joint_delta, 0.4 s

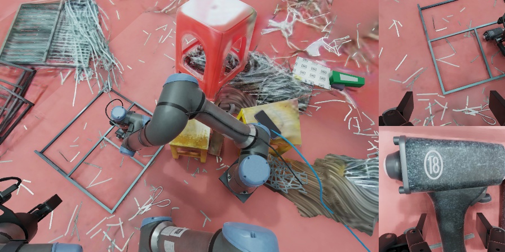R joints -58 -144 -92 -31 88 12, 652 -37 35, 6 1 -100, 31 -95 1, 60. L joints -46 -53 -113 -84 71 44, 368 322 601, 45 -1 -89, -7 -100 -2, 88. Camera 73 19 1208, 29 -27 -92, -69 -72 0

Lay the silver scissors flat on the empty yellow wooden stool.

R492622474401502495501 L477506384501501694500
